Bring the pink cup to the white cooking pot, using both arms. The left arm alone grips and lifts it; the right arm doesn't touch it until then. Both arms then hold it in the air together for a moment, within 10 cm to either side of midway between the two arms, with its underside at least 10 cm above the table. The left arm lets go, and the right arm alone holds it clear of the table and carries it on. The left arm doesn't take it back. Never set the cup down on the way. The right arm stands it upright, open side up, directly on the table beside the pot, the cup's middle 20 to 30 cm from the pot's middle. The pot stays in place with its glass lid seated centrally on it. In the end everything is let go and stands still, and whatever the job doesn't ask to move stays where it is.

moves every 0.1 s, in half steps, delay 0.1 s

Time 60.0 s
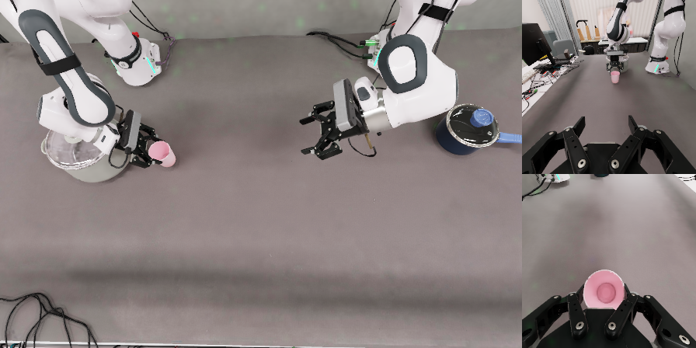C570 R401715347558582501501501400076e359568418 L514670335418558501501500600088e608566424

R490526496 L498502496
R490528496 L498500496
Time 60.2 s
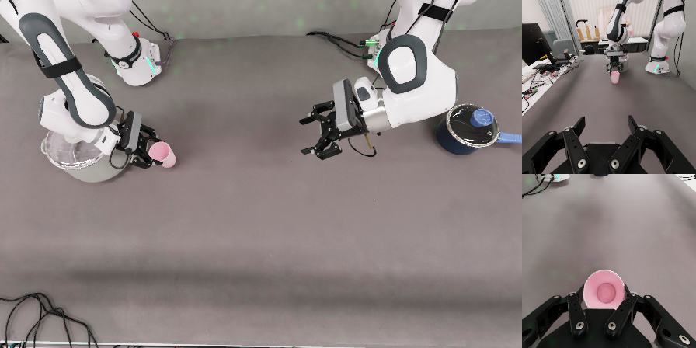C570 R401717347558582501500501400076e360569416 L514670335418558501501500600088e608566424

R491524498 L498500496
R491518498 L498500496
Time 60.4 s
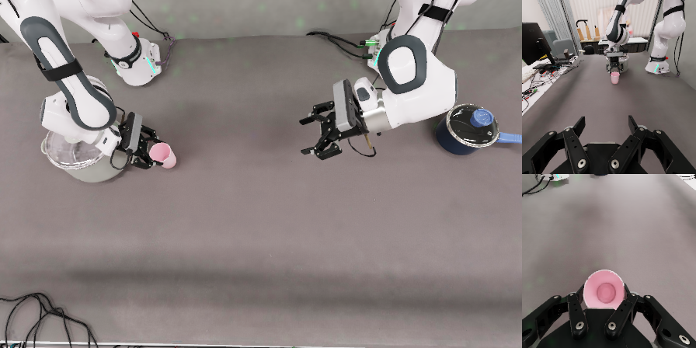C570 R401718347558582501500501400076e360570415 L514670335418558501501500600088e608566424

R491512498
R490512502
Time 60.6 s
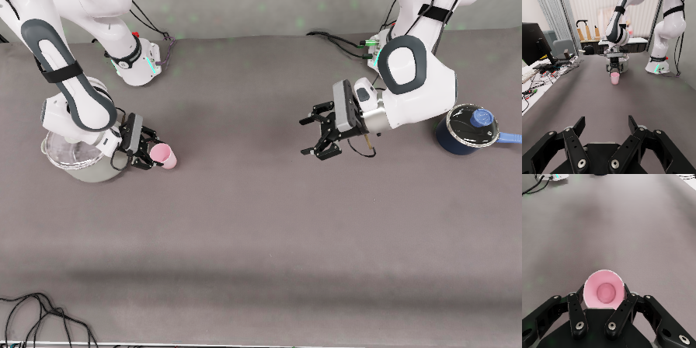C570 R401718347558582501500500400076e360570414 L514670334418558501501500600088e608566424

R490512502
R490512502
R490512502
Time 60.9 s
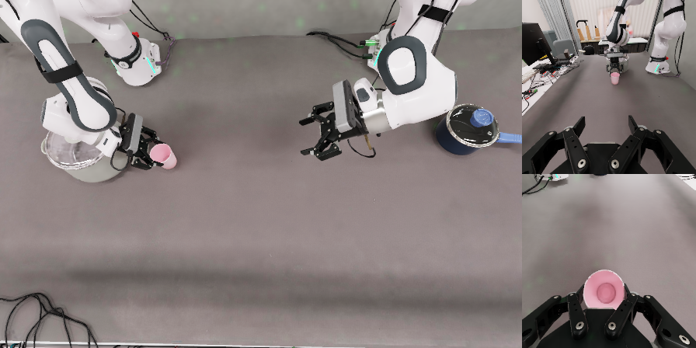C570 R401719346558581500500500400076e360570414 L514670334418558501501500600088e608566424

R490512502
R490512502
